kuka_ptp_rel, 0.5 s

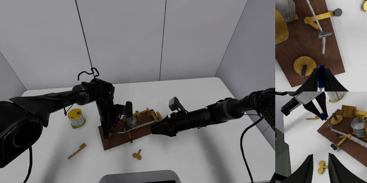R joints 2 111 -45 82 64 -113, 295 -93 126, 8 90 -42, 81 -30 -50, 19. L joints -35 119 -88 1 63 58, 337 77 77, -2 -1 -100, -100 4 2, 7. Camera -36 -13 635, 73 -4 -69, -7 -100 -1

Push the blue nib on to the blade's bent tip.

R: GRIP(18.2)
L: PTP_REL {A1 0.51, A2 -0.25, A3 3.54, A4 -2.59, A5 -5.45, A6 2.38}
L: GRIP(0.0)
